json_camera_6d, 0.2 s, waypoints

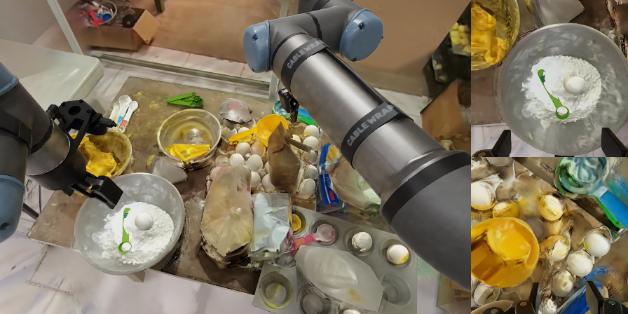R 172 -112 781, 6 66 75, 89 -37 26, 49. L -270 78 573, 2 51 86, 95 25 -17, 88. Camera 741, 0 -56 -83
{"right": {"position": [0.172, -0.112, 0.781], "rotation": [-0.445, -0.653, 0.613, 0.894, -0.367, 0.257], "gripper": 0.049}, "left": {"position": [-0.270, 0.078, 0.573], "rotation": [0.303, -0.824, 0.479, 0.953, 0.253, -0.168], "gripper": 0.088}}

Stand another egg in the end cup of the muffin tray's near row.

{"right": {"position": [0.057, -0.134, 0.795], "rotation": [-0.488, -0.634, 0.600, 0.870, -0.404, 0.282], "gripper": 0.049}, "left": {"position": [-0.270, 0.078, 0.573], "rotation": [0.303, -0.823, 0.479, 0.953, 0.253, -0.168], "gripper": 0.088}}
